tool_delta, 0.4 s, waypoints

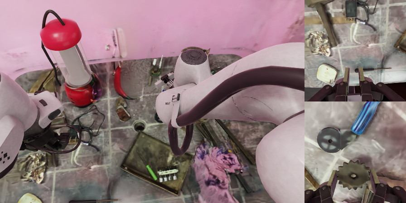R 109 807 406, 0 100 -1, 75 1 66, 66. L -284 654 221, 0 100 1, 100 0 7, 22. Camera 850, 0 86 51, 100 0 0

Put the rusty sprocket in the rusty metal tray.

R498442452500501532460 L500500500500500500499
